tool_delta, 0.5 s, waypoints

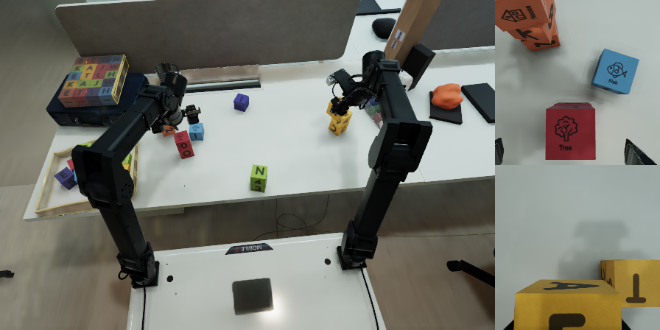R 295 671 673, -28 88 39, 82 1 58, 43. L -252 679 614, -16 88 45, 95 1 32, 76. Camera 843, -2 83 55, 100 2 0

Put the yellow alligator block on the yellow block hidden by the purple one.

R498498497501501499457 L500500499500500500501
